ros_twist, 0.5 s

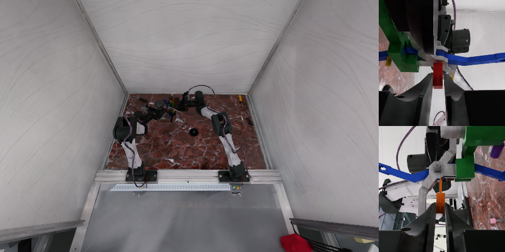R 465 93 149, -4 100 -4, 0 -3 -100, 10. L 438 182 150, 71 -70 3, 2 6 100, 11. Camera -178 4 964, 51 -1 -86, 0 -100 1

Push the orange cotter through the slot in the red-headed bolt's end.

right_twist: {linear: {x: -0.001, y: -0.001, z: 0.000}, angular: {x: 0.00, y: 0.00, z: 0.00}}
right_gripper: {position: 0.000}
left_twist: {linear: {x: 0.000, y: 0.000, z: 0.000}, angular: {x: 0.00, y: 0.00, z: 0.00}}
left_gripper: {position: 0.000}
